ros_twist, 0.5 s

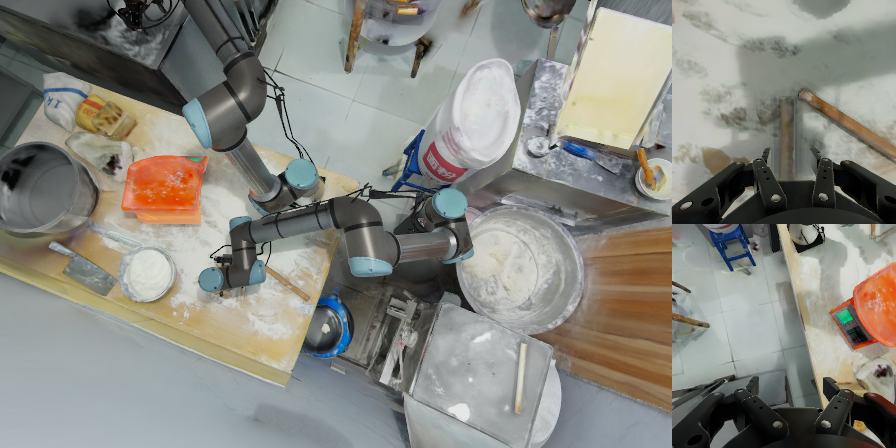R -326 -801 439, 0 0 -100, 92 -39 0, 88. L 422 -443 49, -1 1 -100, -16 99 1, 57. Camera 350 -71 1379, -16 -3 -99, -20 98 0

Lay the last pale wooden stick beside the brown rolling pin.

right_twist: {linear: {x: 0.000, y: 0.000, z: 0.000}, angular: {x: 0.00, y: 0.00, z: 0.00}}
right_gripper: {position: 0.088}
left_twist: {linear: {x: 0.000, y: 0.001, z: -0.001}, angular: {x: 0.00, y: 0.00, z: 0.00}}
left_gripper: {position: 0.057}
